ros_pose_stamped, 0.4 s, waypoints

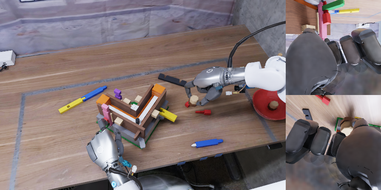R 456 -202 174, -7 18 -98, -93 -36 0, 29, tips -31 -139 247, -31 -179 250, -8 -135 151, 11 -139 143, 32 -146 135. L 421 120 158, 77 -18 -61, 54 70 47, 26, tips -21 150 239, -20 182 240, 0 141 147, 18 144 139, 35 150 128. Camera 48 86 883, 55 -12 -83, -21 -98 0
right_pose: {position: {x: 0.4561, y: -0.2020, z: 0.1739}, orientation: {x: -0.822, y: 0.561, z: 0.083, w: 0.055}}
right_gripper: {position: 0.0291}
right_thumb: {thumb_x: -0.0314, thumb_y: -0.1387, thumb_z: 0.2473}
right_index: {index_x: -0.0310, index_y: -0.1792, index_z: 0.2501}
right_middle: {middle_x: -0.0082, middle_y: -0.1348, middle_z: 0.1514}
right_ring: {ring_x: 0.0110, ring_y: -0.1385, ring_z: 0.1429}
right_little: {little_x: 0.0323, little_y: -0.1460, little_z: 0.1352}
left_pose: {position: {x: 0.4206, y: 0.1203, z: 0.1583}, orientation: {x: 0.376, y: 0.814, z: 0.089, w: 0.433}}
left_gripper: {position: 0.0255}
left_thumb: {thumb_x: -0.0212, thumb_y: 0.1498, thumb_z: 0.2394}
left_index: {index_x: -0.0204, index_y: 0.1825, index_z: 0.2397}
left_middle: {middle_x: 0.0002, middle_y: 0.1412, middle_z: 0.1465}
left_ring: {ring_x: 0.0179, ring_y: 0.1445, ring_z: 0.1386}
left_little: {little_x: 0.0354, little_y: 0.1500, little_z: 0.1283}

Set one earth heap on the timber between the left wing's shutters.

right_pose: {position: {x: 0.4596, y: -0.1470, z: 0.1857}, orientation: {x: -0.844, y: 0.529, z: 0.077, w: 0.051}}
right_gripper: {position: 0.0000}
right_thumb: {thumb_x: -0.0315, thumb_y: -0.1386, thumb_z: 0.2474}
right_index: {index_x: -0.0310, index_y: -0.1795, index_z: 0.2502}
right_middle: {middle_x: -0.0083, middle_y: -0.1349, middle_z: 0.1513}
left_pose: {position: {x: 0.4207, y: 0.1203, z: 0.1584}, orientation: {x: 0.376, y: 0.814, z: 0.089, w: 0.433}}
left_gripper: {position: 0.0245}
left_thumb: {thumb_x: -0.0212, thumb_y: 0.1497, thumb_z: 0.2394}
left_index: {index_x: -0.0205, index_y: 0.1828, index_z: 0.2398}
left_ring: {ring_x: 0.0179, ring_y: 0.1445, ring_z: 0.1385}
